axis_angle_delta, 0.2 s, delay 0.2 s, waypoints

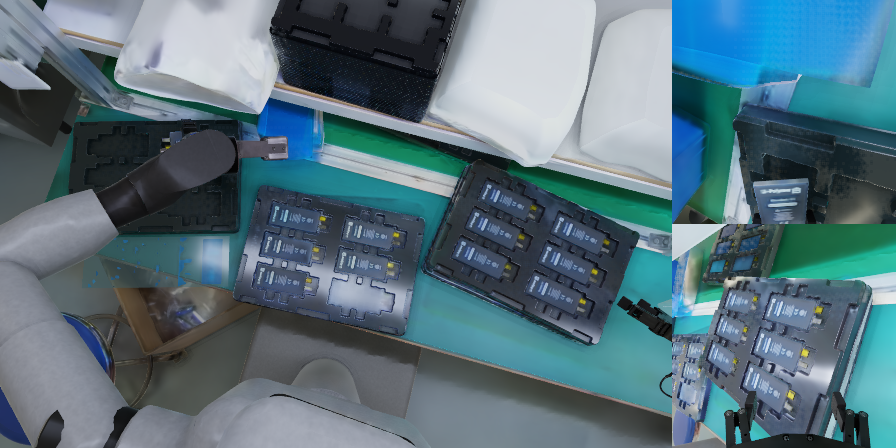R 342 -469 122, 47 63 -62, 17 -75 -64, 71. L 436 395 48, 27 47 -84, -87 -25 -41, 43. Camera 184 22 998, 18 5 -98, 27 -96 0

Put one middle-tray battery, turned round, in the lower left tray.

right position: 0.0 0.0 0.0; rotation: -0.22 0.15 0.96 0.6
left position: -0.2 0.0 -0.6; rotation: -0.28 0.54 -0.80 0.6; gripper: 3.2
